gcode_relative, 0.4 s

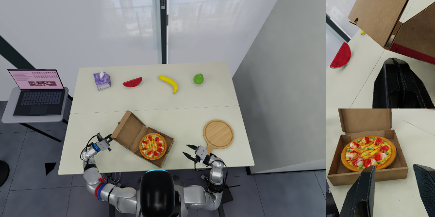R 217 -147 144, 56 79 -25, 81 -59 -2, 39. L 337 234 130, 62 -77 -15, -70 -46 -55, 0. Camera 27 -24 1062, 43 -2 -90, -8 -100 -2

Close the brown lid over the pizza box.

T1 G91 G1 X0.0 Y-0.2 Z-0.3 A0.0 B0.0 C0.0 S40.3
T2 G91 G1 X-18.6 Y-32.0 Z28.8 A-0.9 B5.5 C0.7 S0.0
